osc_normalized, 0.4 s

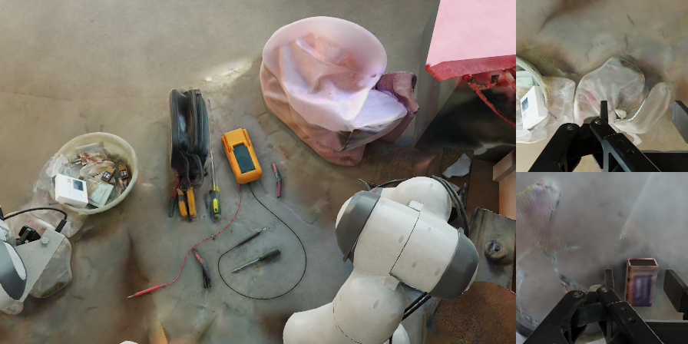R 285 -559 16, 2 -12 -99, 98 21 0, 52. L 284 382 342, 6 8 -99, -81 59 0, 63. Camera -10 -74 1315, 39 -8 -92, -20 -98 0

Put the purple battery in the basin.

[-0.001, 0.002, -0.001, 0.000, 0.000, 0.000, -0.20, 0.000, 0.000, 0.000, 0.000, 0.000, 0.000, -0.42]
